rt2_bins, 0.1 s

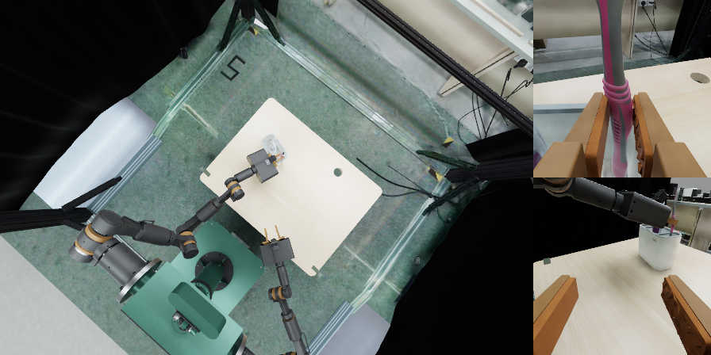R 376 -58 186, 56 82 -13, 82 -57 1, 43. L 668 130 150, 90 -32 -30, -33 -94 5, 11. Camera 470 48 1395, 6 5 -100, 65 -76 0

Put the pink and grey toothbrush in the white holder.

0 128 128 128 128 128 128 101 129 129 126 128 127 128 236
